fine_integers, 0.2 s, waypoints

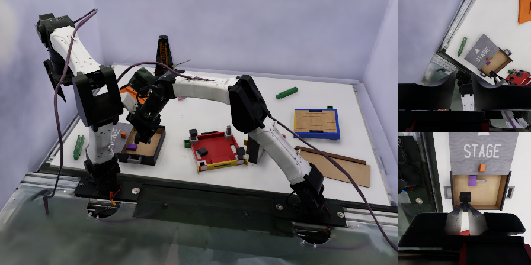R 173 231 87, 1 53 -85, 100 -1 1, 13. L 160 448 245, 33 24 -91, 60 -80 0, 40. Camera -714 -79 863, 77 11 -63, 14 -99 0
17307,23131,8671,-19104,-18993,-5600,1344,16046,44772,24462,-27998,-9266,-6075,4014

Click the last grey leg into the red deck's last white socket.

20793,21314,16481,-18255,-18685,-7367,0,16055,44781,24469,-27984,-9261,-6101,4030
